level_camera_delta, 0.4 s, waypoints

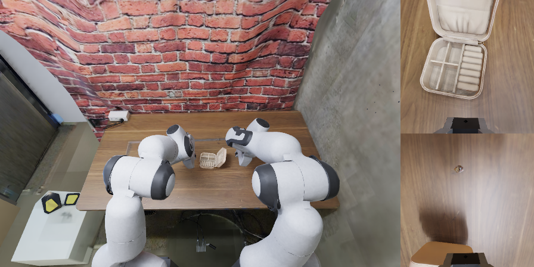R 181 980 617, -31 95 0, 1 0 -100, 0. L -65 1035 641, 33 94 2, 1 2 -100, 0. Camera 1140, -2 79 62, 100 3 0

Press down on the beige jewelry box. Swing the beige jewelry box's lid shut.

R492518519497513503500 L517523519500513496500
